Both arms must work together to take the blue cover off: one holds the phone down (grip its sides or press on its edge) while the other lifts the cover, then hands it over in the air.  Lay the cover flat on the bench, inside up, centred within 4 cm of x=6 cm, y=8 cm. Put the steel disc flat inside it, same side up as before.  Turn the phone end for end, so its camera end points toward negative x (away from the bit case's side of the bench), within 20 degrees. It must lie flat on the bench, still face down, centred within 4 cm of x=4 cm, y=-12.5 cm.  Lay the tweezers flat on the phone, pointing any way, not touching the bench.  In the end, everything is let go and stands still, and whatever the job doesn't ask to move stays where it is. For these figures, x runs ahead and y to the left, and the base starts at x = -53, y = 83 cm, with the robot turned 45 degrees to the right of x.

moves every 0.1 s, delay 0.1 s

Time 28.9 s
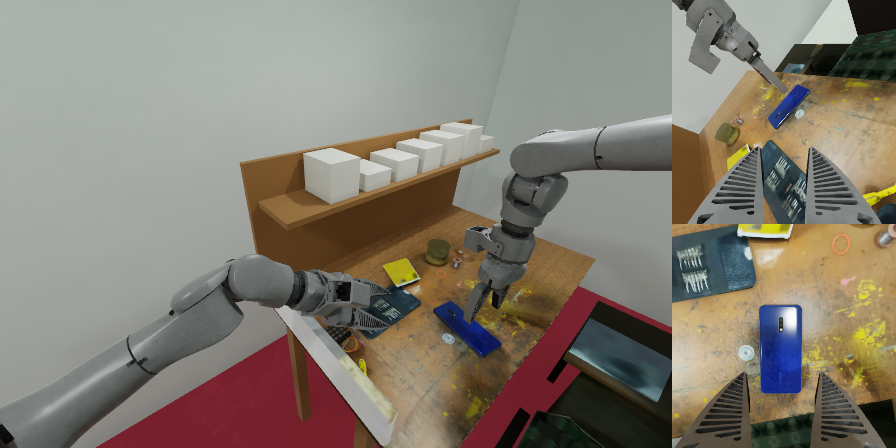C530 R591634372501600500589499545091e609521306 L529618365574558534488561422061e400578280 E500530

R496507505 L530507519509508506500
R497508503 L528506518509507506500
R498511500 L529506517508508506500
R499513498 L531508517508509506500
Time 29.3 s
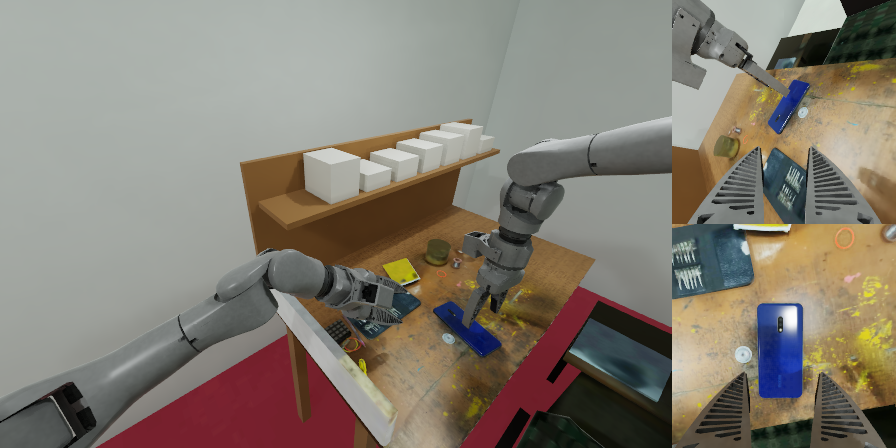C530 R591637373501600501589499545091e609520307 L539623371572561533475567431061e409577291 E500530

R499513498 L529507517508508506500
R499509498e496497503 L530507517509508506500
R499505498e496493503 L532509517509508506500
R497498504 L529508515508508506500
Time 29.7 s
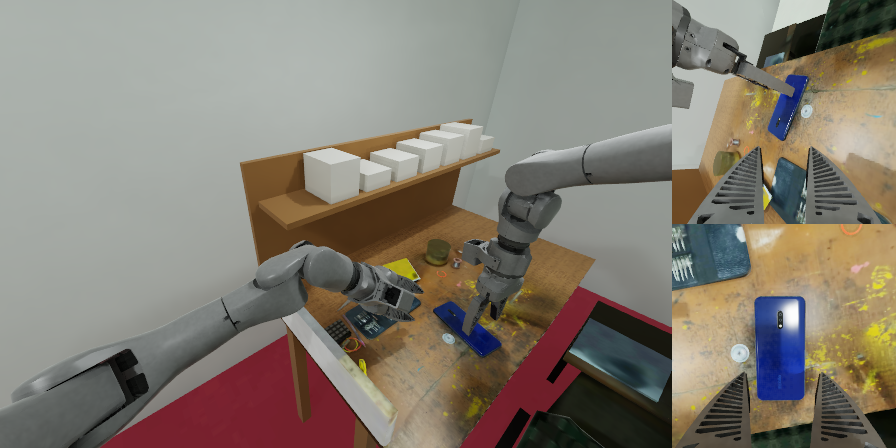C530 R591642372501600500589499545091e608521307 L550629377570564532461571442061e419575301 E500530

R497498503 L530508514508508506500
L530508514508508506500
L528508511507507506500
L518503507505505503500
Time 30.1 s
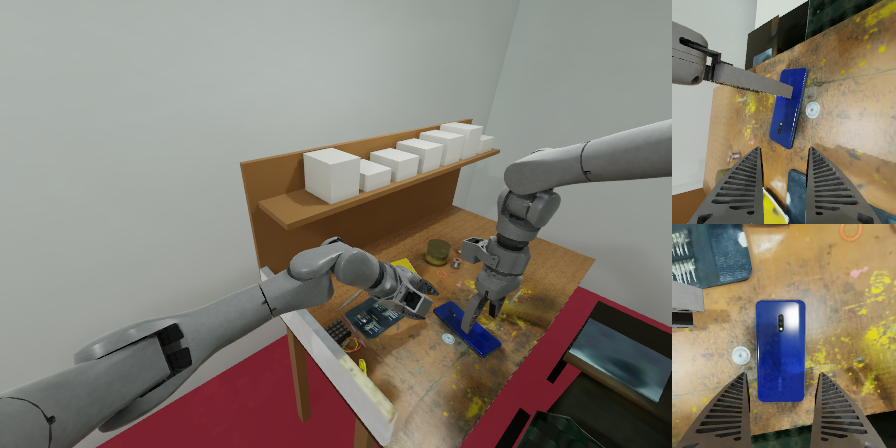C530 R591641372501600500589499545091e608519307 L561634382567568532449572454061e430571309 E500530

L515502504504504502500
L514506504504504503500
Re497493502 L515506502504504503500
Re497493502 L512504502503504503500
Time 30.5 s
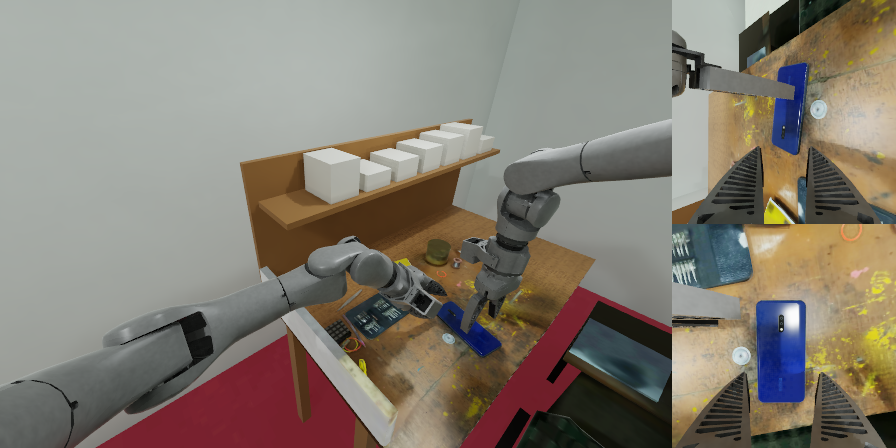C530 R591641372501600500589499545091e607519307 L567636385565569532443572461061e437569312 E500530

R498498503 L510503501502503502500
L508501502502502501500
L507502500502502501500
L506503500502502501500
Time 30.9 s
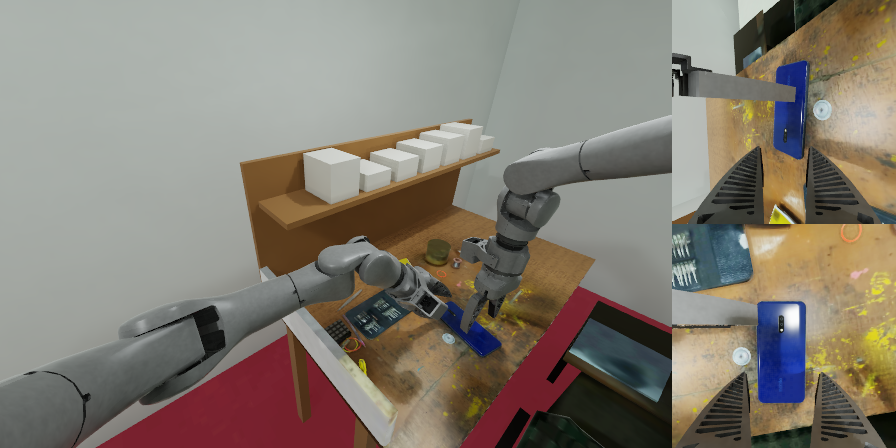C530 R590641373501600501589499545091e607518308 L570638385564569532440572465061e441567313 E500530

L506502500502502501500
L506502500501502501500
L506502500501502501500
L504501500
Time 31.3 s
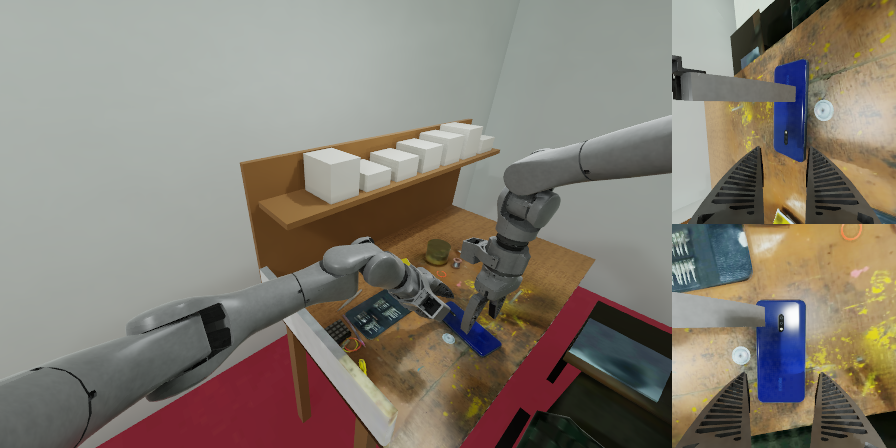C530 R591641372501600500589499545091e607518308 L572639386564570532439572467061e443566314 E500530

Re497496502 L502500499
Re497496502
R499498503
hold
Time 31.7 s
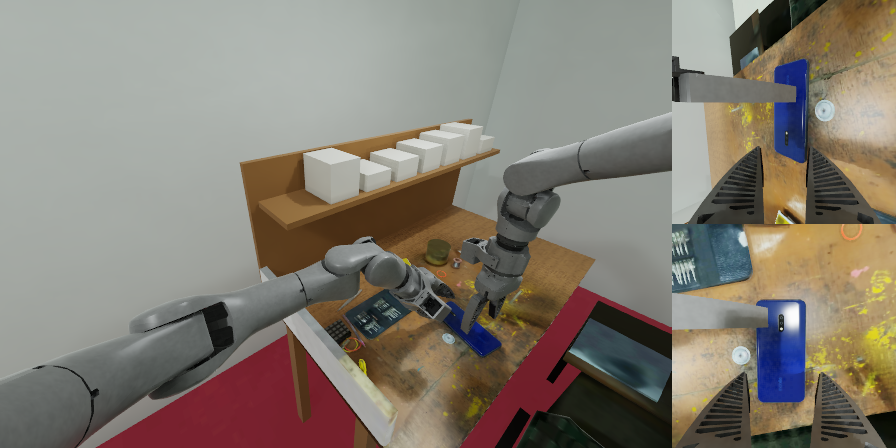C530 R591641372501600500589499545091e607517308 L572639386564570532438572468061e444566314 E500530

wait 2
R500508498 L504503500
R500514496 L506505500
R500516494 L506505500
R501515494 L505505501
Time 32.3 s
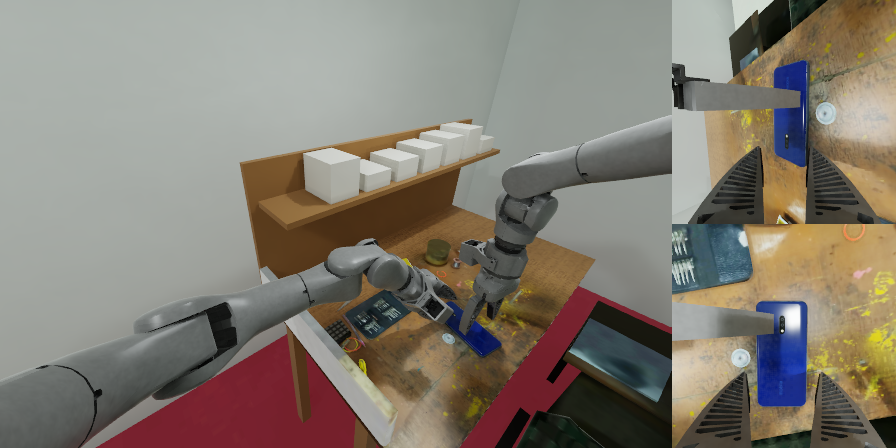C530 R590643373501600501589499546092e606518308 L574640386564570532438572468061e446566314 E500530

R501513496 L504505501
R502512496 L504504501
R502510497 L503503501
R502508497 L502502501
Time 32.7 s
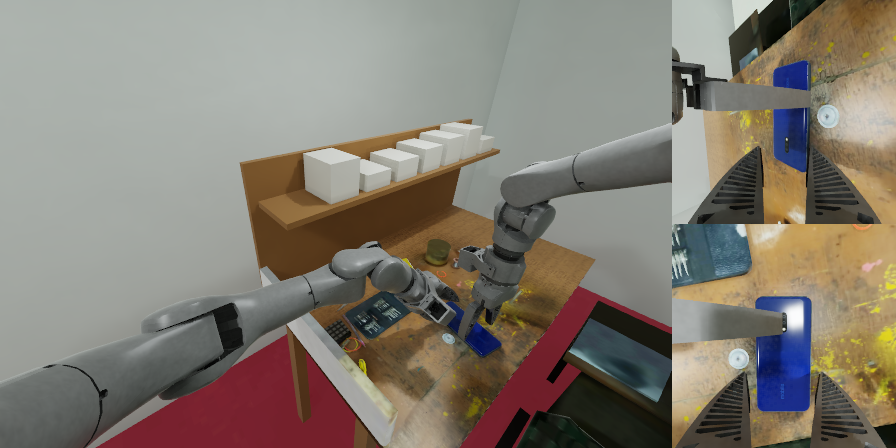C530 R590647372501600501589499546092e607520308 L575642386564570532438572468061e448566314 E500530

R502508498 L502503501
R502508498 L503504501
R501508498 L503505502
R501506498 L502503502
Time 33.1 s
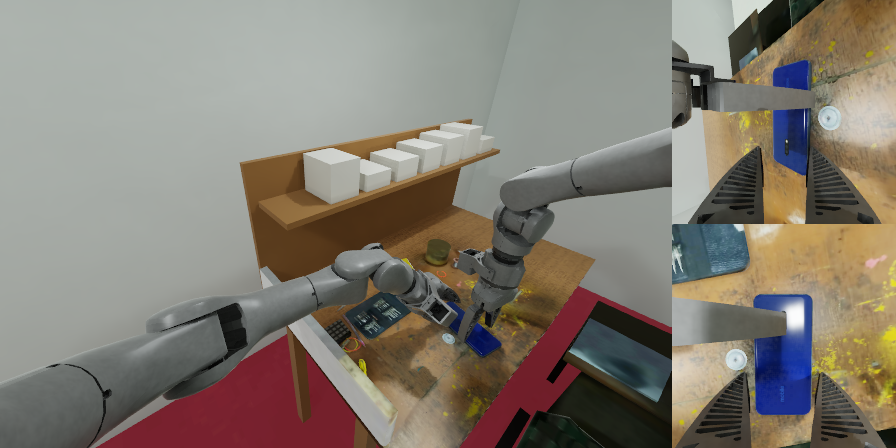C530 R590649372501600501589499545092e607521308 L577643386564570532438572468061e449566314 E500530

R501504498
R501503499
R501503499
R501503499
R501502498
R501502498
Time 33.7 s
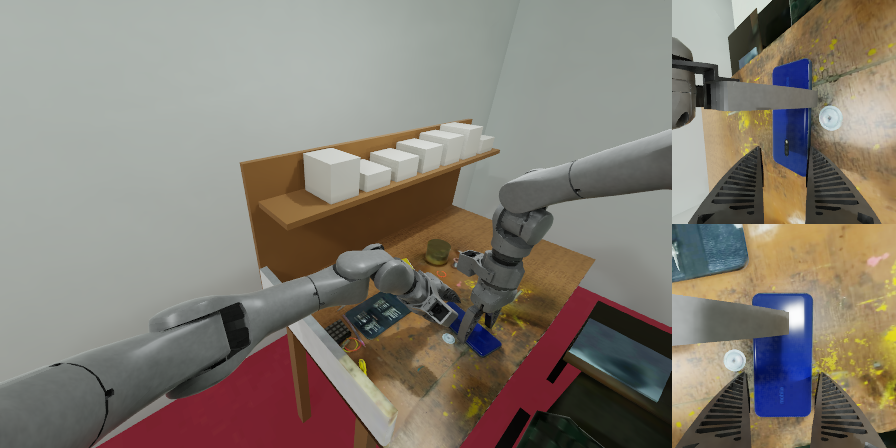C530 R590650372501600501589499545092e606521309 L577643386564570532438572468061e450566314 E500530

hold
hold
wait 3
R500500500500499500460
R500500500500499500460
